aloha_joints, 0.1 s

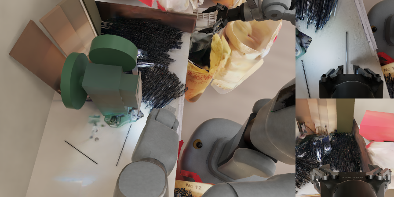R joints -108 41 54 126 47 -34 -5, 423 -340 208, 80 21 -57, 26 -97 1, 102. L joints 147 57 -63 -108 -68 39 10, 347 179 37, -1 0 -100, -100 -5 1, 26. Camera 312 339 1023, 16 -29 -94, -87 -48 0
[2.563, 0.994, -1.107, -1.878, -1.183, 0.689, 0.180, 0.26, -1.889, 0.724, 0.942, 2.197, 0.820, -0.593, -0.088, 1.00]

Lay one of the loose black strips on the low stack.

[2.560, 1.000, -1.101, -1.877, -1.187, 0.685, 0.178, 0.26, -1.889, 0.724, 0.942, 2.197, 0.820, -0.593, -0.088, 1.00]
